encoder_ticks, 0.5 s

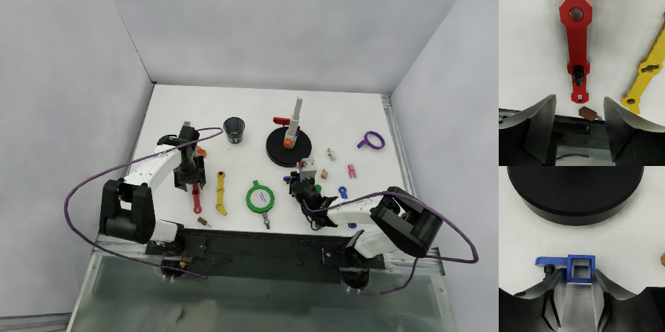R joints 53 85 20 29 39 24, 265 -119 38, 89 11 -45, 13 -99 1, 28. L joints -10 80 50 -55 -2 -21, 202 267 71, 10 2 -99, 22 -98 0, 52. Camera -159 42 930, 47 3 -88, 6 -100 0
2653,3009,2274,2374,2497,2320,28,1939,2956,2622,1417,2025,1809,52

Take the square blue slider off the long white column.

2653,3010,2273,2377,2500,2322,46,1939,2956,2622,1417,2025,1809,53
